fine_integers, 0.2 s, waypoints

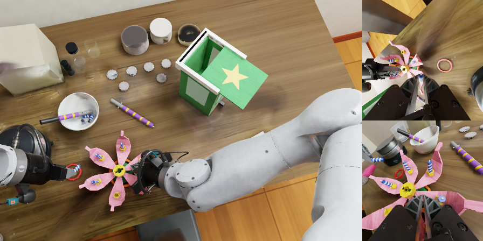R 270 37 44, 43 57 -70, 48 -80 -36, 0. L 292 183 108, -11 -48 -87, 39 78 -48, 8. Camera 142 -34 870, 26 -11 -96, -27 -96 4
26966,3727,4402,-24488,-4980,-7892,0,29228,18335,10756,-6529,-29652,8021,756

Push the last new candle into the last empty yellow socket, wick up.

26676,3434,3947,-24631,-4931,-7822,0,28000,15212,11633,-3111,-28162,6997,0
